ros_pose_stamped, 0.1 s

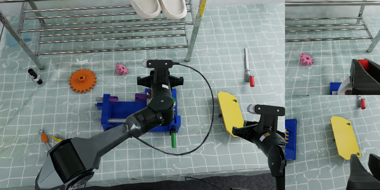R 204 -333 208, 59 -12 -80, -17 -98 2, 22. L 410 -72 207, 86 -5 -50, -6 -100 0, 12. Camera -8 -1 899, 43 -1 -90, -5 -100 -1
right_pose: {position: {x: 0.2035, y: -0.3328, z: 0.2075}, orientation: {x: 0.944, y: -0.079, z: 0.318, w: 0.037}}
right_gripper: {position: 0.0217}
left_pose: {position: {x: 0.4096, y: -0.0719, z: 0.2073}, orientation: {x: 0.866, y: -0.026, z: 0.499, w: 0.014}}
left_gripper: {position: 0.0116}

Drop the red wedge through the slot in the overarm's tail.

right_pose: {position: {x: 0.2036, y: -0.3329, z: 0.2073}, orientation: {x: 0.944, y: -0.079, z: 0.318, w: 0.037}}
right_gripper: {position: 0.0226}
left_pose: {position: {x: 0.4078, y: -0.0726, z: 0.2079}, orientation: {x: 0.866, y: -0.026, z: 0.499, w: 0.014}}
left_gripper: {position: 0.0288}
